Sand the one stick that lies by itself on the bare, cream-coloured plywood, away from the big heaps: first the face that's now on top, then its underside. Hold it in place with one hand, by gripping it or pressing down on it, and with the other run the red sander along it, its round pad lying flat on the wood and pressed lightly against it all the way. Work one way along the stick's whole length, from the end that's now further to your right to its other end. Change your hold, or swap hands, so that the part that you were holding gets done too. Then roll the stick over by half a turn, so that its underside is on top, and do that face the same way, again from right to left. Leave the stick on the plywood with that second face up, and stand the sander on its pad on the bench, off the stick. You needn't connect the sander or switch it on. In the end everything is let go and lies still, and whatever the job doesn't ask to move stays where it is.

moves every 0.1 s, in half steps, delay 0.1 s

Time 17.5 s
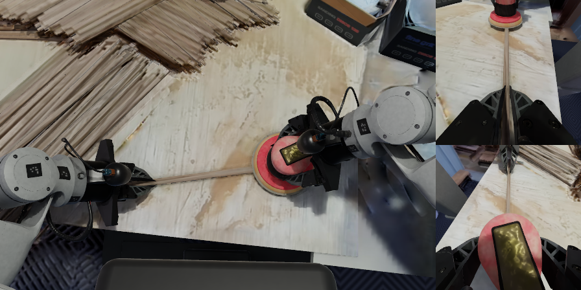C578 R523690286440579490483500599064e604626225 L467700278564576508513500401011e404636197

R471504490498494500490
R463502490498492502490e491510521
R455506488498490500490e487514527
R457502486498492502490
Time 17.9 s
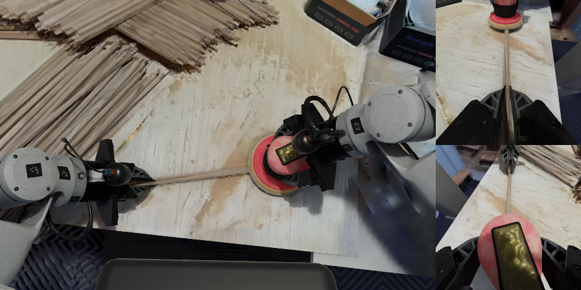C578 R520690285440579488481500598064e603627227 L467700278564577508513500401011e404636197

R476502491498494500490
R474502491
R470504492500496502490
R470504492500494502490
